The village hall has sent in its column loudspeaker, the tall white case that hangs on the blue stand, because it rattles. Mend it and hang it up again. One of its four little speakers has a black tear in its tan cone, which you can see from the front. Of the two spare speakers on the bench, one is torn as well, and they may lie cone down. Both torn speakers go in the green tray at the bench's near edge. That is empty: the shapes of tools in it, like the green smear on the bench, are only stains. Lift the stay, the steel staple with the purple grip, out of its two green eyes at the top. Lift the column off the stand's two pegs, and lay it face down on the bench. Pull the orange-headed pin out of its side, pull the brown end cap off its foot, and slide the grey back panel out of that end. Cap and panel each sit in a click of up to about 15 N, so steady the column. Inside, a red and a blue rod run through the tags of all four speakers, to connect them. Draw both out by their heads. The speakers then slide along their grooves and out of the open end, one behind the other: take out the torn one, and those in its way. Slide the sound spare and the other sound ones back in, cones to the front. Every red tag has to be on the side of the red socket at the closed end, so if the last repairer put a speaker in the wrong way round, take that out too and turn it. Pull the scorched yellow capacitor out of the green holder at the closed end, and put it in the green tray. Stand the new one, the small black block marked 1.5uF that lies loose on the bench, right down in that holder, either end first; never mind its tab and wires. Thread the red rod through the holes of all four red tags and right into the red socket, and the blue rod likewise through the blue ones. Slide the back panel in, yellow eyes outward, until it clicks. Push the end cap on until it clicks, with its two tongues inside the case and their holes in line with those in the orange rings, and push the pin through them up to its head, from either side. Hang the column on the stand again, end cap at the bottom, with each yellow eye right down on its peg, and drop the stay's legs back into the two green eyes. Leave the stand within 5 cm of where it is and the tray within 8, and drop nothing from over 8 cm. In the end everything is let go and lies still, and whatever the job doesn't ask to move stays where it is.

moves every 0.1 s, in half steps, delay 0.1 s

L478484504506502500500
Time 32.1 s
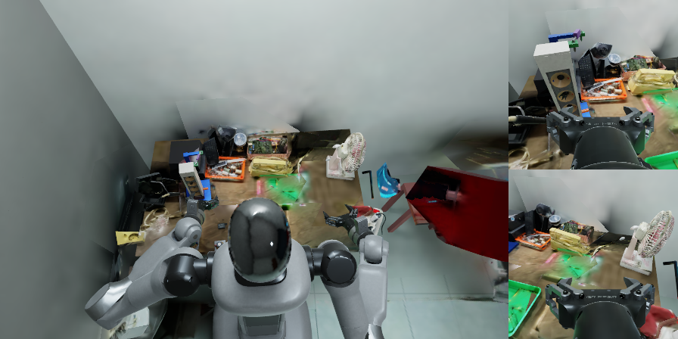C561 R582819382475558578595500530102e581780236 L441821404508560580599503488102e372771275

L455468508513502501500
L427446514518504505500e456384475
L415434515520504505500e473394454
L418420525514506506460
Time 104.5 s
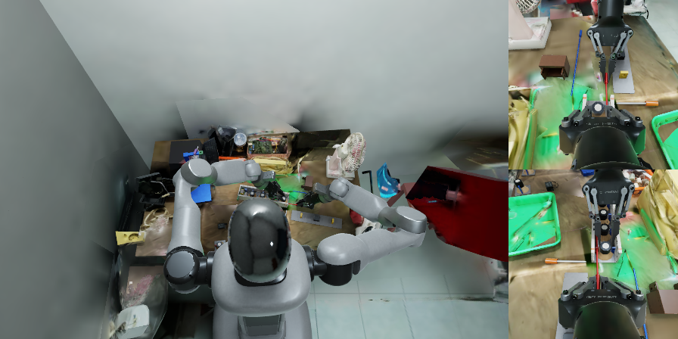C561 R552872406443582511520500598009e632759333 L535867415558581491483501401025e438743383

R566504484
R570504483
R568504483e513492472
R566504484e511494472
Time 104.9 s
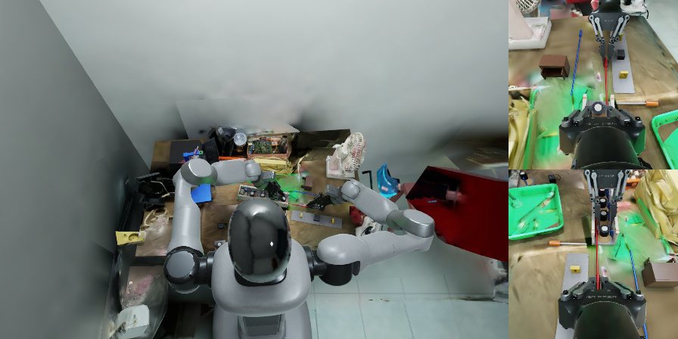C561 R565872403444582511520500598008e635756329 L535867415558581491483501401025e438743383

R569502485
R567502486
R569502485
R570500485
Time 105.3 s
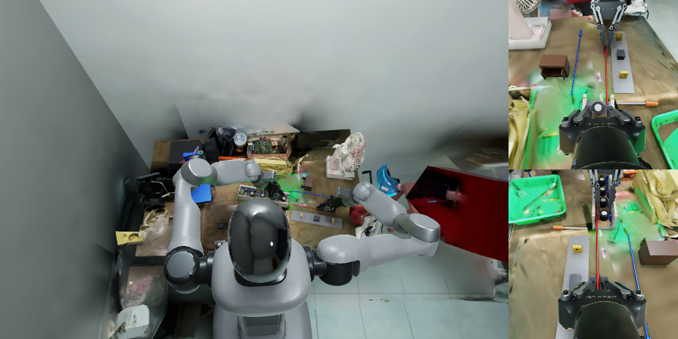C561 R577872400444582511520500598008e637754324 L535867415558581491483501401025e438743383

R567502486
R565502486
R568502483
R569502485
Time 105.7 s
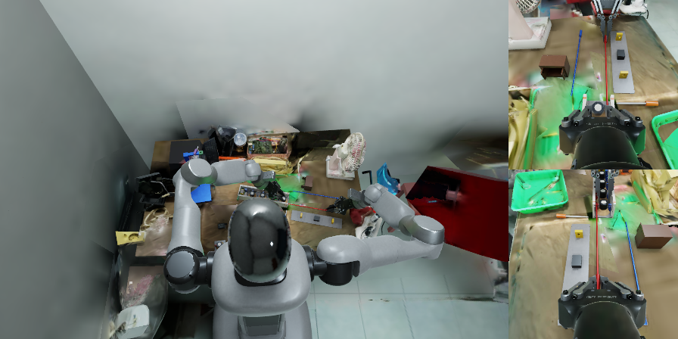C561 R590872397443582511519500598008e638752322 L535867415558581491483501401025e438743383

R563502487
R559502488e501506487
R549504511e494520502
R531504537
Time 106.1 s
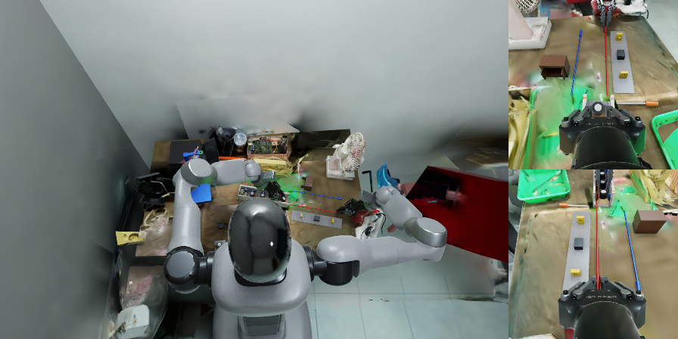C561 R602873396444582511520501598008e638752321 L535867415558581491483501401025e438743383

R511502555
R506500552
R508500545
R506500536
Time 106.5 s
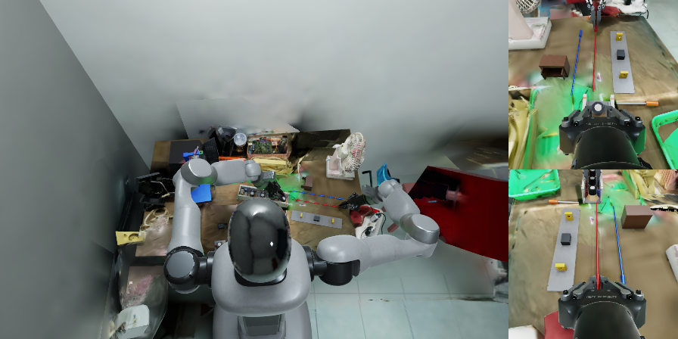C561 R603873405444582511520501598008e635757326 L535867415558581491483501401025e438743383

R504500530499500498493
R502504522
R498508517
R501510510
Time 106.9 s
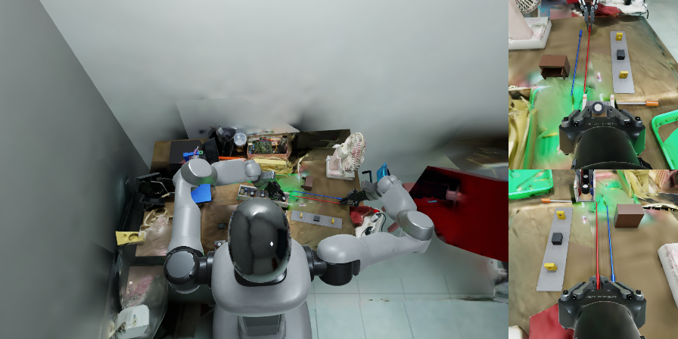C561 R604874409445583511520501598008e633759329 L535867415558581491483501401025e438743383

R500510508
R500510508
R498510509
R498506507
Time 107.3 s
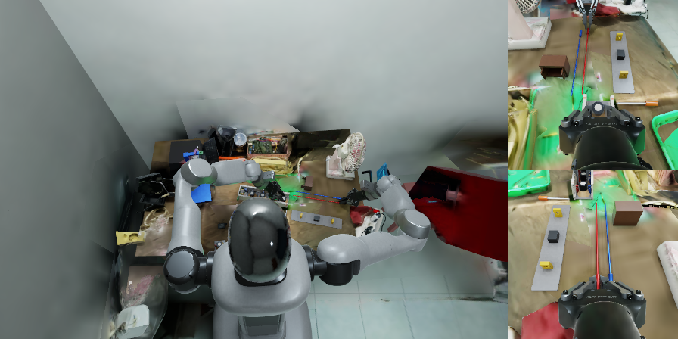C561 R605877410445583511520501598008e632761331 L535867415558581491483501401025e438743383

R499502504
hold
hold
hold
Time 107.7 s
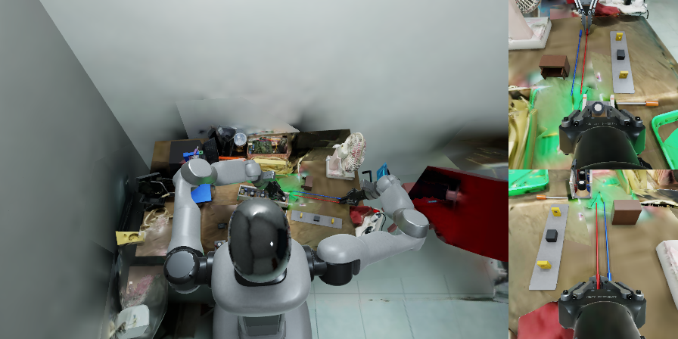C561 R604877411445583511520501598008e631762332 L535867415558581491483501401025e438743383

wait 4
R499500498500500500514 L498502501500500500514
R500500500500500500514 L498502501500500500511
R500500500500500500511 L498500501500500500509
L502494501
L502494499
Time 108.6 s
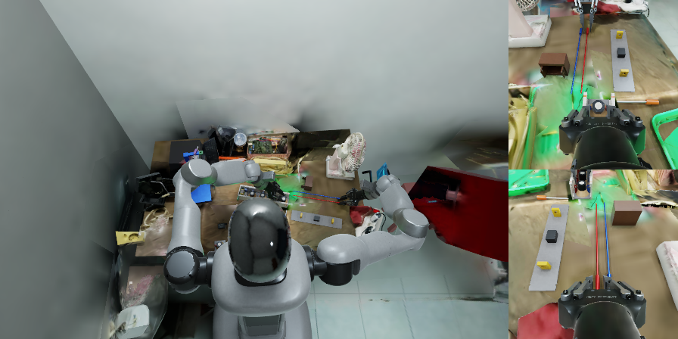C561 R604877411445583511520501598021e632762332 L534868415557582491483501401034e437743383

L502496499
L502496499
R508490498 L504474499
R515478496 L502452499
R520472497 L483448505502500506500
R518470499 L462458504502502514500
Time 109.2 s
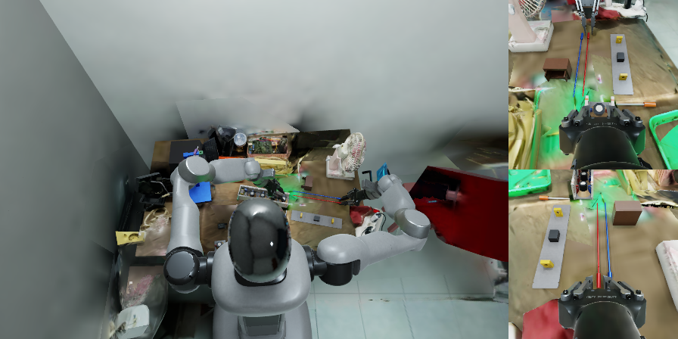C561 R607874410445583510520501598021e632760331 L533861416556582492483502401035e435738384

R509482502 L442474508503502518500
R503492503 L430486511504502522500
R499496502 L428496510504502522500
R499496502 L433494512504502522500
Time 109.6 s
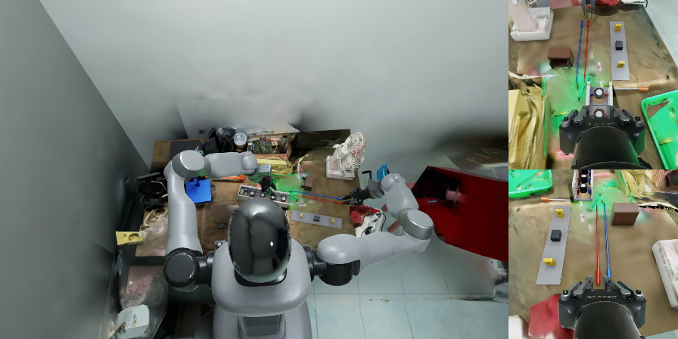C561 R608872410445583510520501598021e633759330 L521857419544590494482502402035e433728384

R499496502 L427498512504502524500
R499498504 L425500514504502524500
R501498502 L427504512504502524500e491486498
L425506514504500524500e489492499
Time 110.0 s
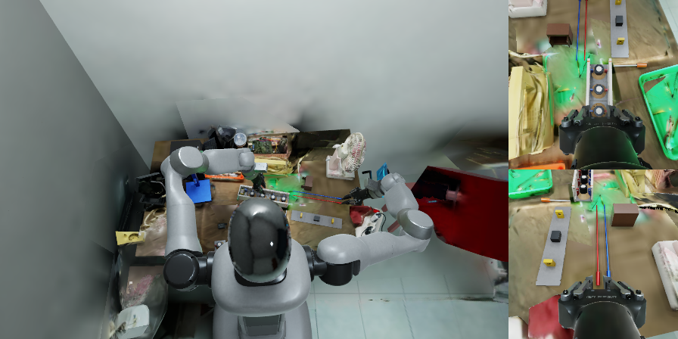C561 R608872410445583510520501598021e633759330 L505857422528596496480502402035e433722384

L431504513502500522500
L433508514504502522500
L440510515505502519500
L449510512502500516500
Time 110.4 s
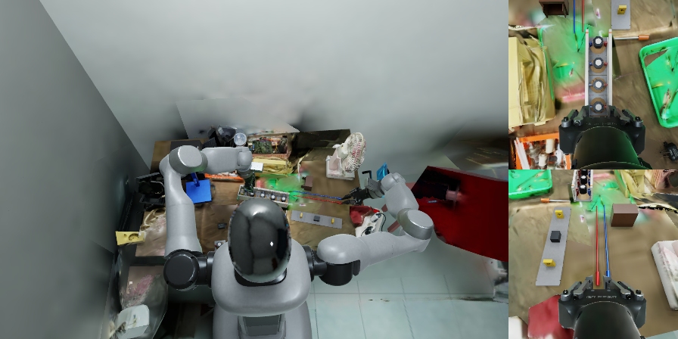C561 R608872410445583511520501598021e633759330 L492858425513599499480501402035e432721383

L461508509501500512500e494508500
L469506509503500510500e492510500
L476506504502500506500
L482504503502500506500
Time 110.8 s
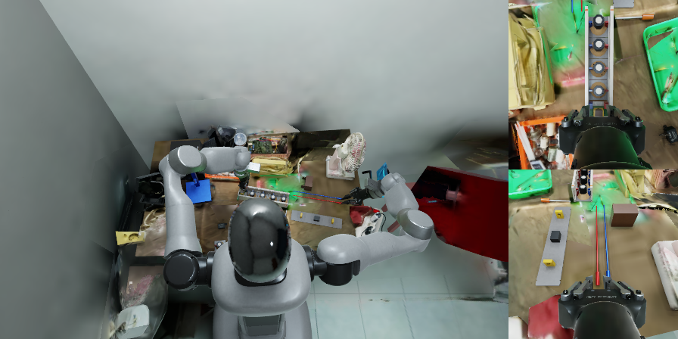C561 R608872410445583511520501598021e633759330 L485860426507600500479501402035e432721383

L482506503500500506500
L485504504
L487504506501500504500
L485504504502500506500
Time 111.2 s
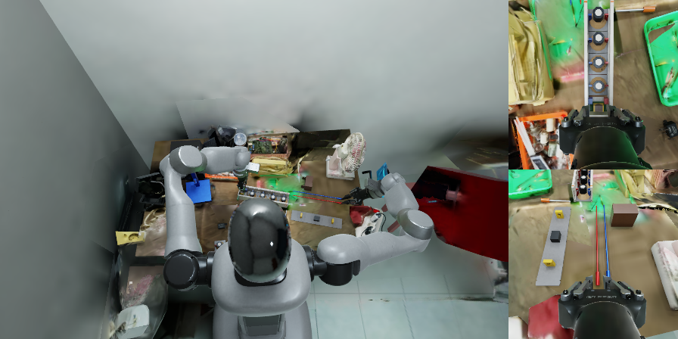C561 R608872410445583511520501598021e633759330 L482860426504600500479501402035e432721383

L485504504
L488504503501500504500e494508500
L492502502
hold
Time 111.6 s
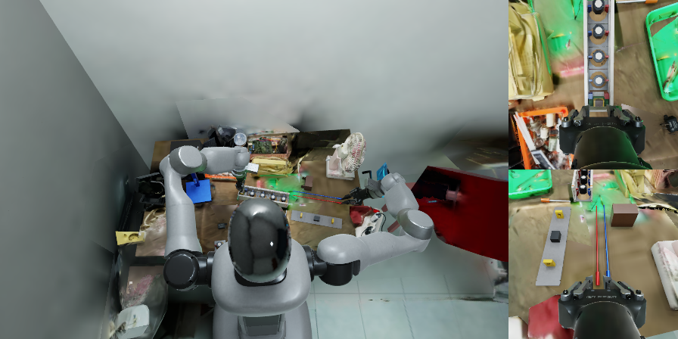C561 R608872410445583511520501598021e633759330 L480861427501600500479501402035e432722383

hold
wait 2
L499516498
L499526498
L499528498
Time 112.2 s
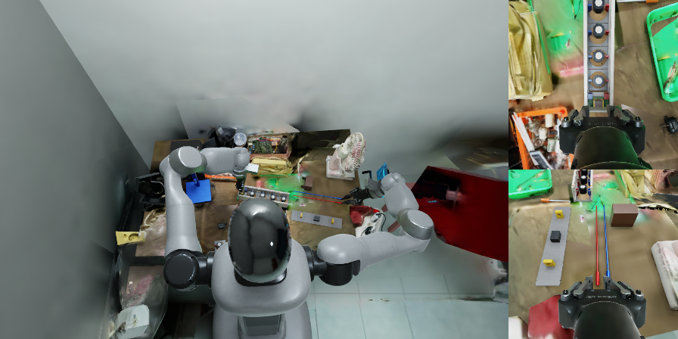C561 R608872410445583511520501598021e633759330 L480864426501600500480500402035e432723384

L499516502
L499514502
L501514502
L500516500
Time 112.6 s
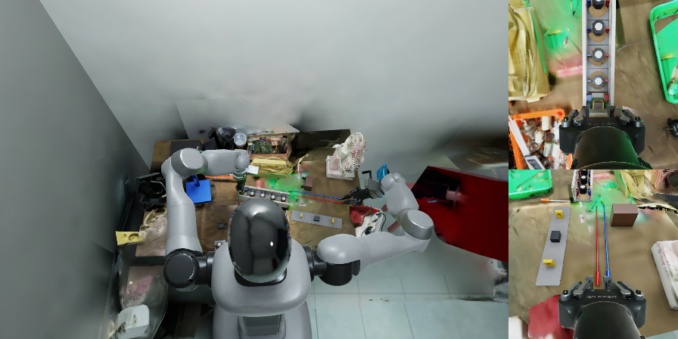C561 R608872410445583511520501598021e633759330 L480867426501600500480500402035e433726384

L499516502
L499516502
L501514502
L501508502
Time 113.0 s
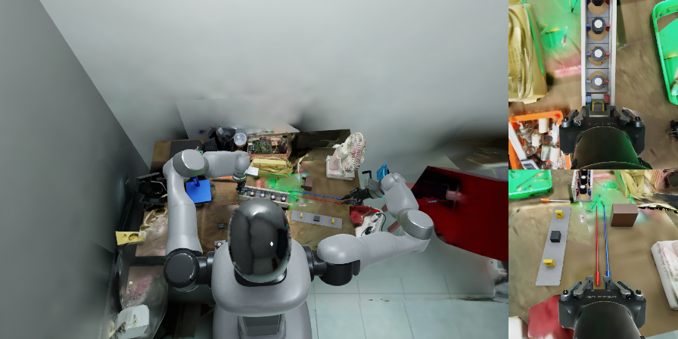C561 R608872410445583511520501598021e633759330 L480869426501600500480500402035e433728384

hold
L499500502500502500465
L499500502500502500465
L500500500501502502476
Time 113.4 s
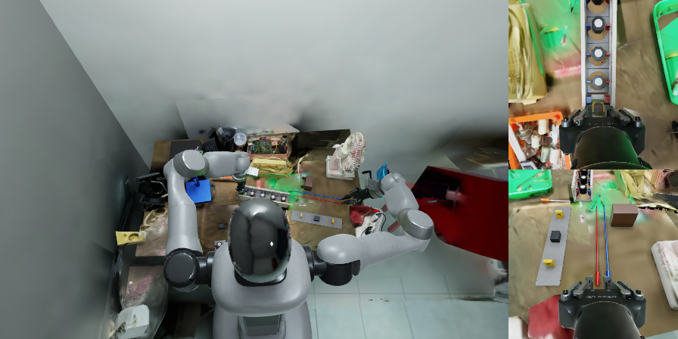C561 R608872410445583511520501598021e633759330 L480870427501600500479500402024e434729384

L500500500501500502476
L500500500500500500476
hold
hold
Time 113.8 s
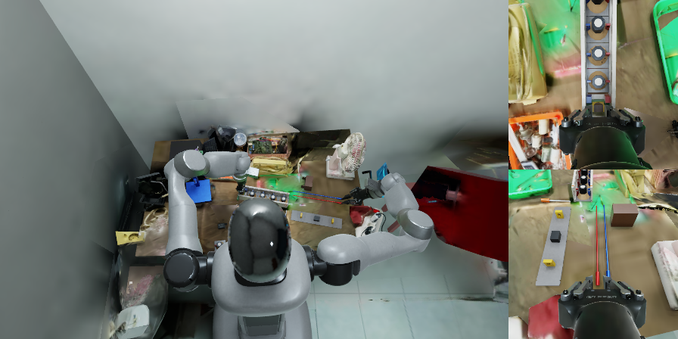C561 R608872410445583511520501598021e633759330 L480870427500600500479500402024e434728384

hold
hold
L500478500
L500458500
L501442502
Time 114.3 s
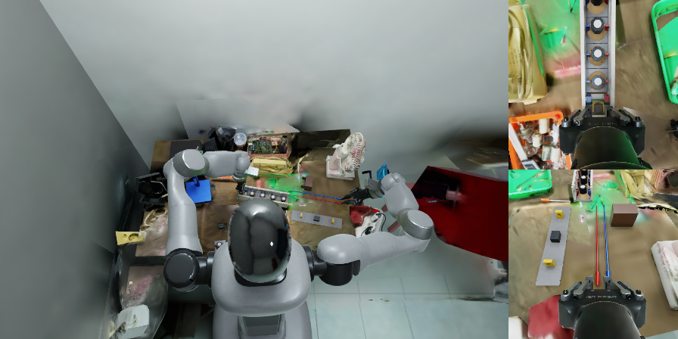C561 R608872410445583511520501598021e633759330 L480866427500600500479501402024e433725384

L501440498
L504444491
L504448484500504500490
L507462457500512500490
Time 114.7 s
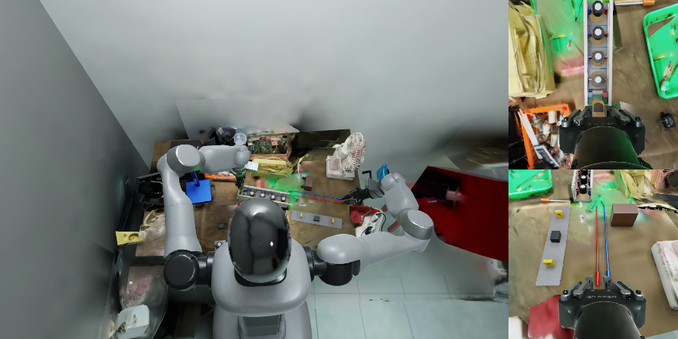C561 R608872410445583511520501598021e633759330 L480855426500600501478501402024e430717382

L509474435500518500490
L509488435498516501490
L507498434498516501490
L502504431500518500490
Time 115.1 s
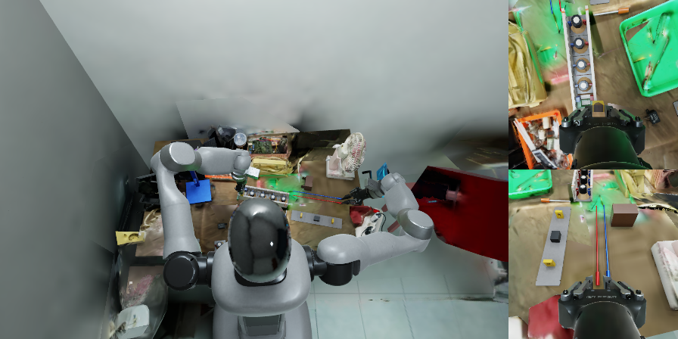C561 R608872410445583511520501598021e633759330 L481851415500600502467502405024e428711381

L500508419498520501490
L500506440498514501490
L501510442498512501490
L497514437500514500490
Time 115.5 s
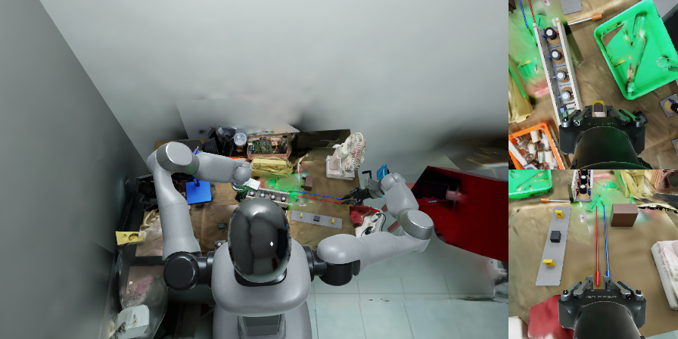C561 R608872410445583511520501598021e633759330 L481853403501600501458502409024e426709380

L498518419498518501490
L498514440498512501490
L501512442498512501490
L499514436500516500490
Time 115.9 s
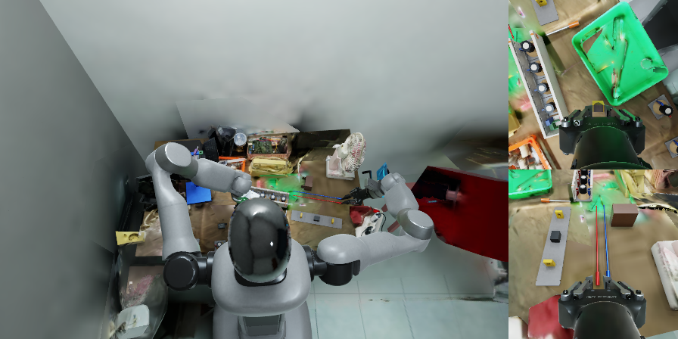C561 R608872410445583511520501598021e633759330 L482855392501600501449502414024e425709380

L499516421498518501490
L498512438498514501490e516498504
L500524461498508501490e521510507
L499534475498506501490
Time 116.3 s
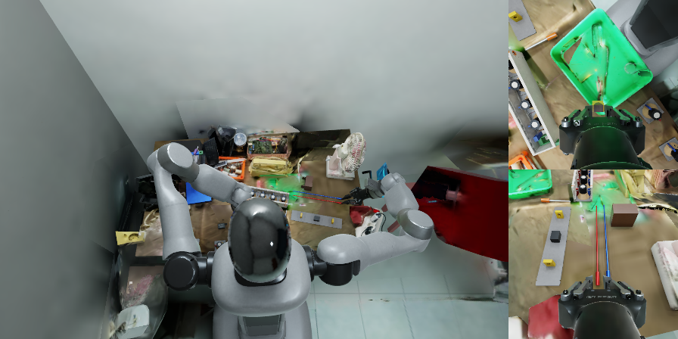C561 R608872410445583511520501598021e633759330 L482859381501600501441501419024e427711381

L499536480
L501528487
L501516496
L499514498
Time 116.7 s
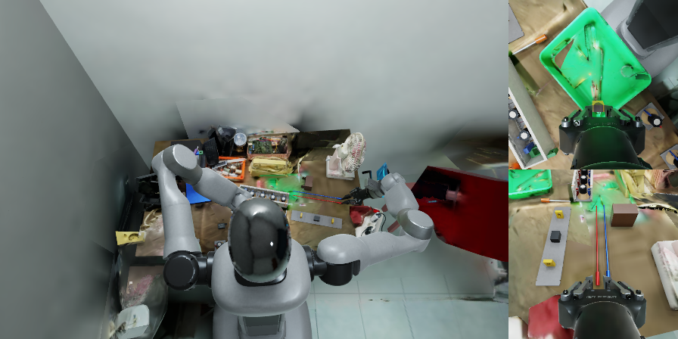C561 R608872410445583511520501598021e633759330 L482864377501600500440500420024e429714382

L499516502
L498518501
L499516502
L501516502
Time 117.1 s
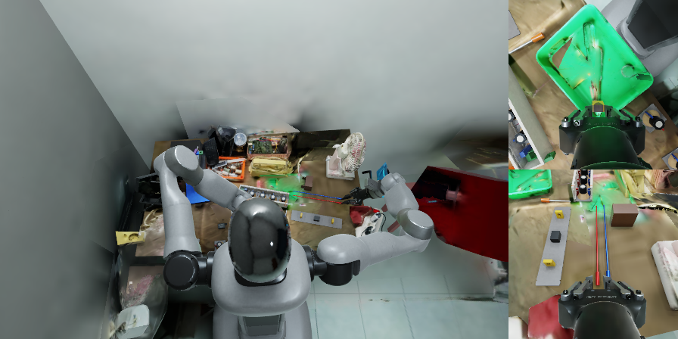C561 R608872410445583511520501598021e633759330 L481867377501600500440500420024e429717382

L501516502
L501512502
L501506502
hold
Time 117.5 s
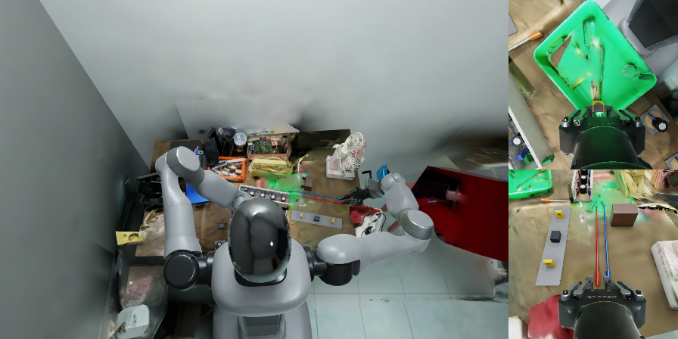C561 R608872410445583511520501598021e633759330 L481870377501600500440500420024e430719383

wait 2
L500502500500502500516
L500502500500502500516
L500500500500500500514
L500500500500500500505
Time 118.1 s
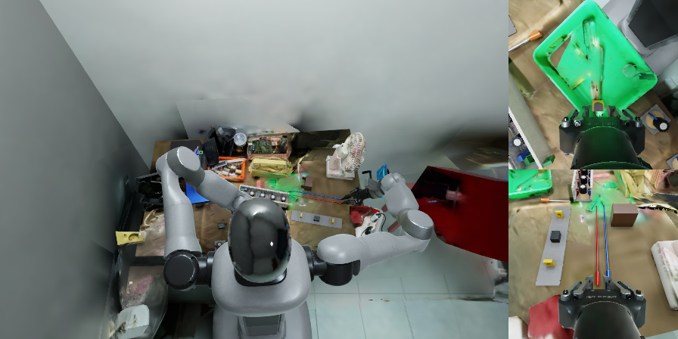C561 R608872410445583511520501598021e633759330 L481870377501600500439500420038e430719383

hold
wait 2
L498476499
L496454499
L471454493500498500500
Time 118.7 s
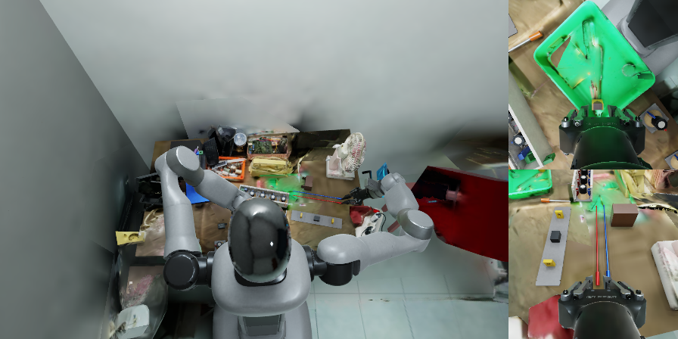C561 R608872410445583511520501598021e633759330 L481866378501600500439501420039e428716382

L446466484500494500500
L447482481
L449488481500496500500
L439490482500494500500
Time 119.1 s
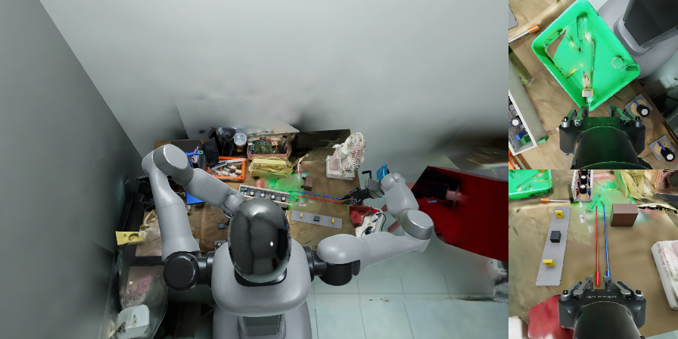C561 R608872410445583511520501598021e633759330 L471861376501600501442501418039e420709378

L428492478498494501500e469466479
L432492477500494500500e478462481
L428492478501494502500
L429494474498494501500
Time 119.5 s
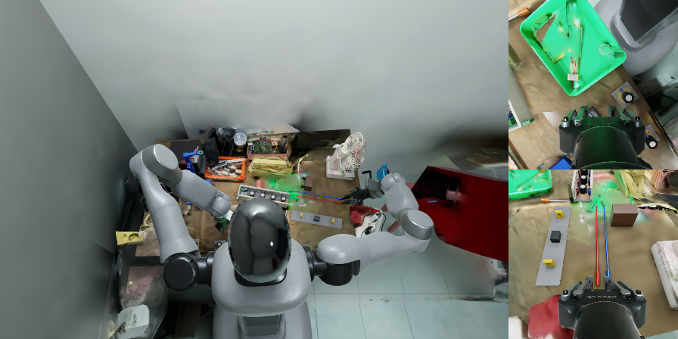C561 R608872410445583511520501598021e633759330 L457860372500600501446501416039e413704374

L430498480498494501500
L428498480500492500500e471478477
L430498480500492500500e475476476
L428500478498492501500
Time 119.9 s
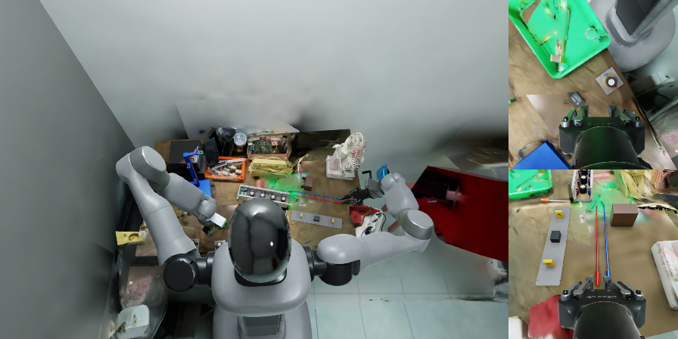C561 R608872410445583511520501598021e633759330 L442859369500600501451501413039e406700369

L430502480500494500500
L430502480500494500500
L434504479498492501500
L442504485500494500500
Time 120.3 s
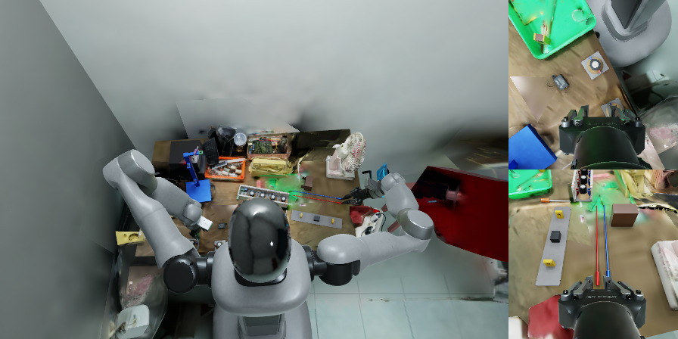C561 R608872410445583511520501598021e633759330 L428860364500600500455500411039e399698364

L452504491500496500500
L461504492500496500500
L470502496
L476502496500496500500
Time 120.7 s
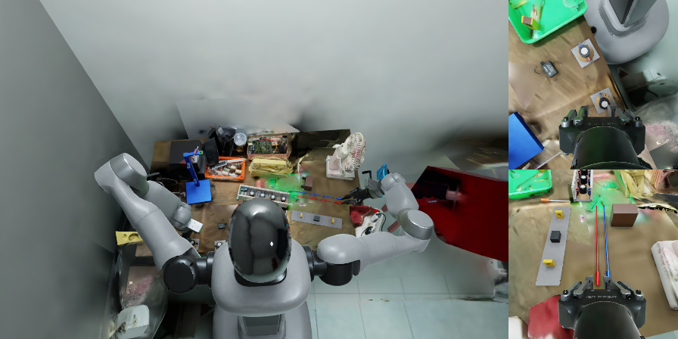C561 R608872410445583511520501598021e633759330 L420861362500600500457500410039e395697361

L481502499
L483502498
L484500500
L485500498502498499500
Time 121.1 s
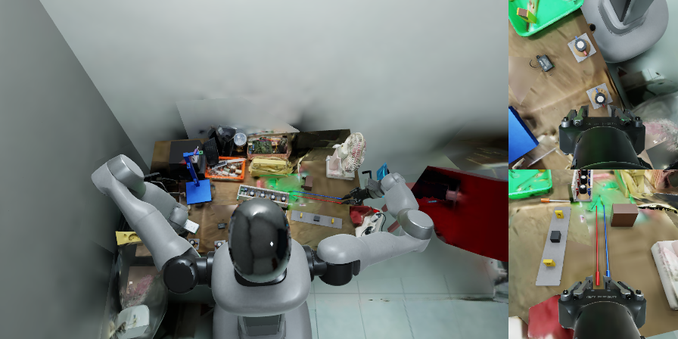C561 R608872410445583511520501598021e633759330 L417861362500600500458500409039e394697360

L485500500
L487502497
L494500500
hold
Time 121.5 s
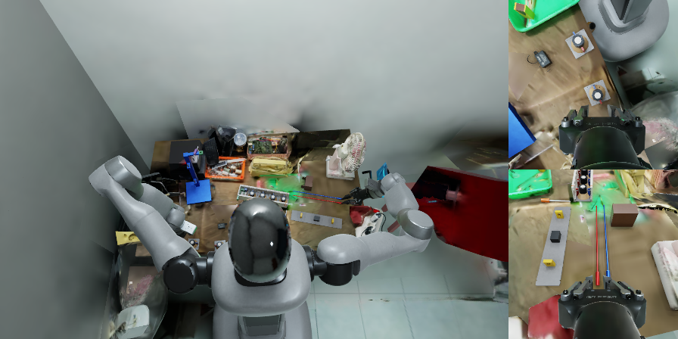C561 R608872410445583511520501598021e633759330 L415862361500600500459501409039e393697359

hold
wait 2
L510512497
L519524493
L520530490498498501500
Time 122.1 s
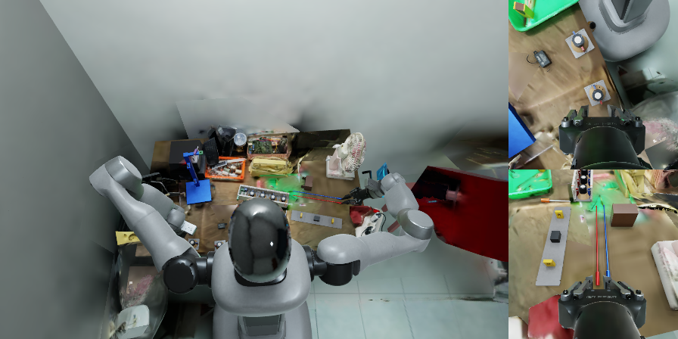C561 R608872410445583511520501598021e633759330 L416864361501600501459501409039e393699360

L515526494
L512522499
L508516500
L504514501
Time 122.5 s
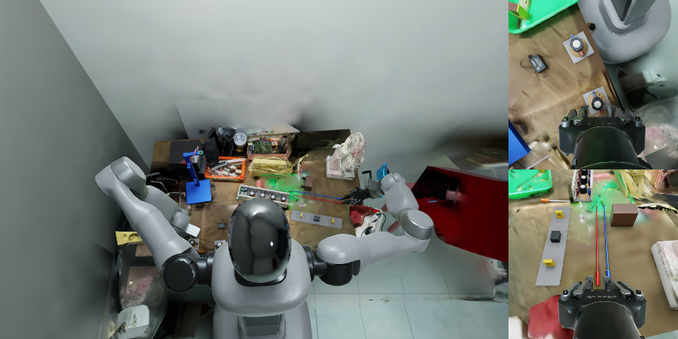C561 R608872410445583511520501598021e633759330 L418868359500600500459500409039e393705363

L501514502
L501514502
L501514502
L501516502
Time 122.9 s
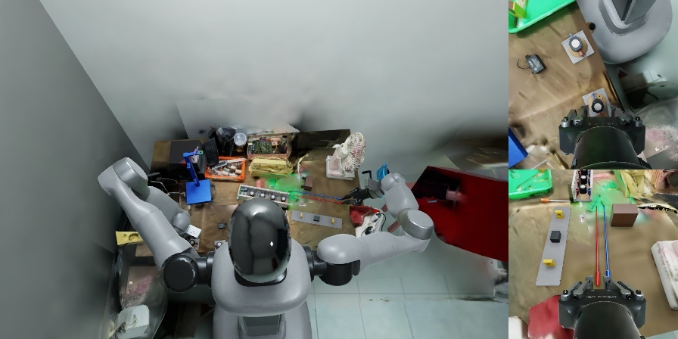C561 R608872410445583511520501598021e633759330 L419871359500600500459500409039e393707364

L501510502
L501504502
hold
L501500502500500500461
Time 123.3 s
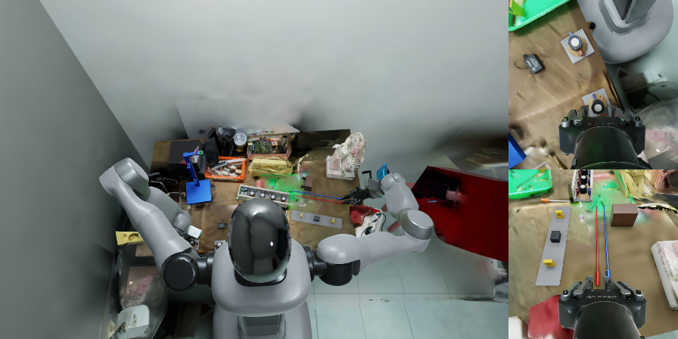C561 R608872410445583511520501598021e633759330 L418872359500600500459500409039e393709364

L501500502500500500461
L501500502500500500472
L501500502500500500473
L501500502500500500473
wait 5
L502474499
L504450499
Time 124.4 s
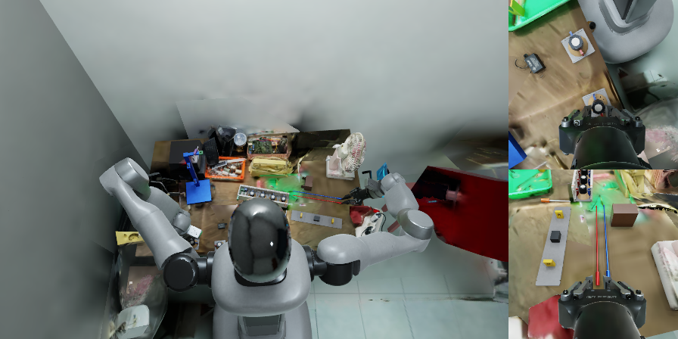C561 R608872410445583511520501598021e633759330 L418871360500600500459500409028e393706363

L541436497500486500490
L573434494499472498490
L588446496501474496490
L576460496499476498490
